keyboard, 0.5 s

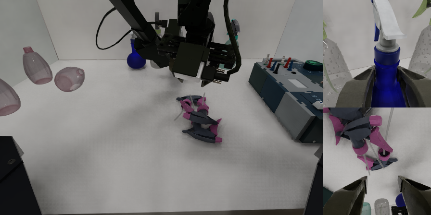R 74 185 360, 5 92 39, -93 -9 34, 44. L 69 208 680, 30 12 95, 95 2 -31, 27. Camera 310, -1 60 80, 100 1 0

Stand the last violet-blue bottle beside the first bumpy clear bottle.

R> d21 f27 s22 k1 q7 L> d11 f6 w30 q1 x27
